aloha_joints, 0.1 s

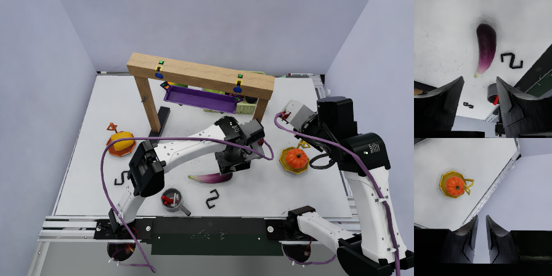R joints 16 58 88 -76 13 -45, 216 -308 324, 71 -3 -70, 58 -54 61, 15. L joints -63 120 113 -75 -2 14, 200 -43 120, 10 -9 -99, -97 -23 -7, 56. Camera -172 21 944, 51 -1 -86, 0 -100 1
[-1.098, 2.102, 1.974, -1.311, -0.039, 0.252, 0.61, 0.282, 1.015, 1.531, -1.325, 0.224, -0.791, 0.16]

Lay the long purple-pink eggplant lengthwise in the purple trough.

[-1.107, 2.177, 1.958, -1.312, 0.001, 0.334, 0.61, 0.285, 1.023, 1.501, -1.320, 0.201, -0.790, 0.15]
